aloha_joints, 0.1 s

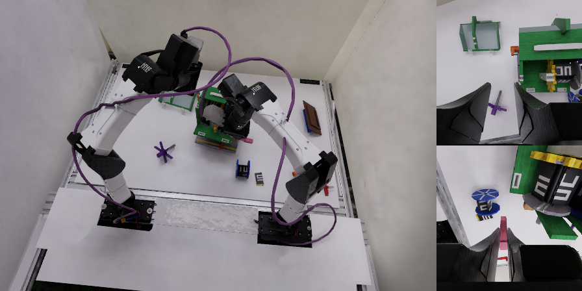R joints 41 99 107 -84 -7 -45, 249 -87 229, 10 26 -96, 100 -4 9, 10. L joints -40 102 128 -70 -23 -13, 356 94 352, 76 -10 -64, -23 -97 -11, 36. Camera -161 -50 922, 47 3 -88, 10 -99 2
[-0.695, 1.778, 2.232, -1.228, -0.407, -0.226, 0.42, 0.719, 1.727, 1.873, -1.464, -0.129, -0.793, 0.12]

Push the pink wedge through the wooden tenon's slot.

[-0.695, 1.778, 2.232, -1.228, -0.407, -0.226, 0.42, 0.598, 1.765, 1.988, -1.590, -0.193, -0.776, 0.00]
